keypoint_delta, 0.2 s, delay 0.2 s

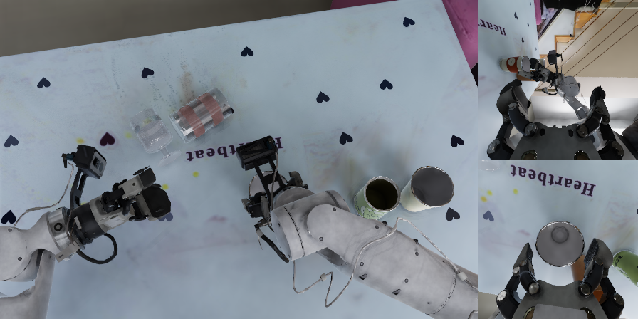R 60 815 224, -18 88 44, 93 1 38, 104. L -123 660 195, 88 0 47, 0 -100 0, 119. Camera 904, 0 94 34, 100 0 0

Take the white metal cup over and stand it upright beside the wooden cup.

R509445478498490518490489514 L500500500500496500500505500
